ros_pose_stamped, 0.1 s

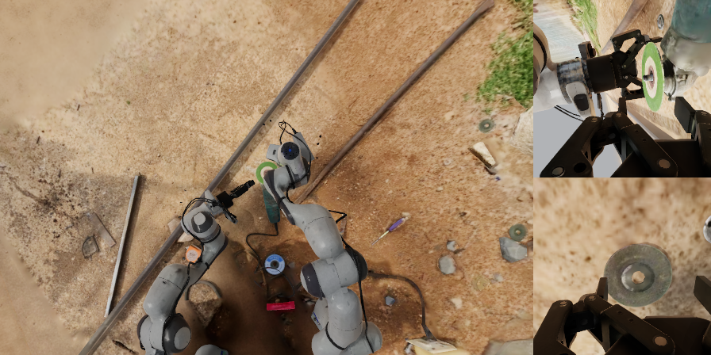R 716 -385 22, -1 1 -100, -100 -7 1, 88. L 683 -201 121, 20 -96 -17, 13 20 -97, 55. Camera 609 -252 1548, 5 -2 -100, -39 -92 0
right_pose: {position: {x: 0.7160, y: -0.3851, z: 0.0223}, orientation: {x: 0.733, y: -0.680, z: -0.007, w: 0.002}}
right_gripper: {position: 0.0881}
left_pose: {position: {x: 0.6831, y: -0.2014, z: 0.1214}, orientation: {x: -0.014, y: 0.766, z: -0.631, w: 0.118}}
left_gripper: {position: 0.0549}

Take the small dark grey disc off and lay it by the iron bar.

right_pose: {position: {x: 0.7260, y: -0.3866, z: 0.0060}, orientation: {x: 0.730, y: -0.683, z: -0.001, w: 0.003}}
right_gripper: {position: 0.0884}
left_pose: {position: {x: 0.6832, y: -0.2013, z: 0.1215}, orientation: {x: -0.013, y: 0.766, z: -0.632, w: 0.119}}
left_gripper: {position: 0.0544}
